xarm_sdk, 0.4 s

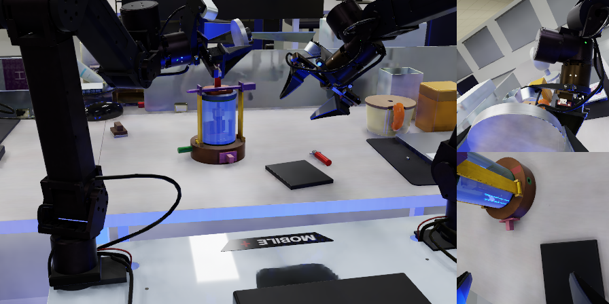R 301 -121 138, 43 53 -73, 4 -82 -57, 78. L 285 8 276, 17 -98 13, -87 -21 -45, 66. Camera -726 238 437, 92 -19 -35, -20 -98 1
right.set_servo_cartesian([301.0, -121.2, 138.3, -141.7, -22.2, -13.6])
right.set_gripper_position(757)
left.set_servo_cartesian([284.9, 8.0, 275.9, -73.5, -61.9, 175.2])
left.set_gripper_position(637)

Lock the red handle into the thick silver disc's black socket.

right.set_servo_cartesian([303.7, -187.1, 54.7, -175.4, -36.8, 3.7])
right.set_gripper_position(767)
left.set_servo_cartesian([284.9, 8.0, 275.8, -73.4, -61.8, 175.0])
left.set_gripper_position(247)
